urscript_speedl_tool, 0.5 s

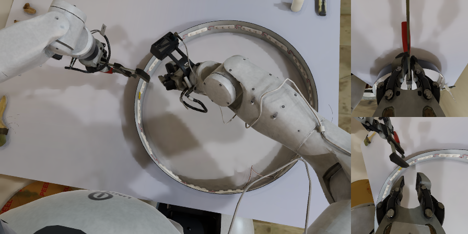R -175 697 308, -75 56 36, 60 35 72, 31. L -373 702 369, -10 98 14, 36 -10 93, 2. Camera 845, -20 95 25, 98 20 0

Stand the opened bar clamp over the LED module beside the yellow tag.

speedl(in_tool([-0.011, -0.015, 0.021, 0.05, 0.05, -0.17]), a=5) # right
rq_move(188) # right
speedl(in_tool([0.017, -0.011, 0.009, 0.20, -0.02, -0.05]), a=5) # left
rq_move(255) # left
